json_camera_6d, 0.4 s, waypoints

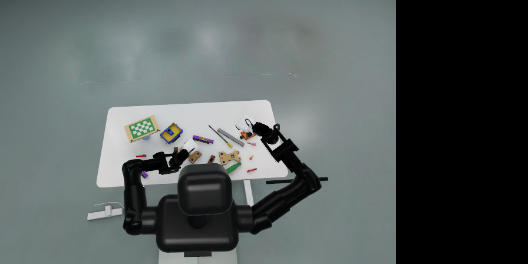R 249 6 1190, -14 55 82, -59 -71 38, 53, tips -45 112 187, -44 183 203, -49 123 148, -68 130 138, -88 137 128. L -45 129 1383, 0 46 89, 69 -64 34, 55, tips 35 103 189, 37 190 199, 43 125 148, 65 130 140, 85 134 133. Camera 1309, 0 -47 -88
{"right": {"position": [0.249, 0.006, 1.190], "rotation": [-0.799, 0.429, -0.421, -0.585, -0.715, 0.383], "gripper": 0.053, "thumb": [-0.045, 0.112, 0.187], "index": [-0.044, 0.183, 0.203], "middle": [-0.049, 0.123, 0.148], "ring": [-0.068, 0.130, 0.138], "little": [-0.088, 0.137, 0.128]}, "left": {"position": [-0.045, 0.129, 1.383], "rotation": [-0.726, -0.610, 0.318, 0.688, -0.643, 0.336], "gripper": 0.055, "thumb": [0.035, 0.103, 0.189], "index": [0.037, 0.190, 0.199], "middle": [0.043, 0.125, 0.148], "ring": [0.065, 0.130, 0.140], "little": [0.085, 0.134, 0.133]}}

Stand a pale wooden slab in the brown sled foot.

{"right": {"position": [0.249, 0.006, 1.190], "rotation": [-0.799, 0.418, -0.432, -0.582, -0.719, 0.380], "gripper": 0.051, "thumb": [-0.045, 0.111, 0.188], "index": [-0.044, 0.183, 0.203], "middle": [-0.049, 0.123, 0.148], "ring": [-0.068, 0.130, 0.138], "little": [-0.088, 0.137, 0.128]}, "left": {"position": [-0.044, 0.135, 1.393], "rotation": [-0.715, -0.616, 0.332, 0.700, -0.633, 0.332], "gripper": 0.057, "thumb": [0.036, 0.103, 0.189], "index": [0.037, 0.190, 0.199], "middle": [0.043, 0.125, 0.148], "ring": [0.065, 0.130, 0.140], "little": [0.085, 0.134, 0.133]}}
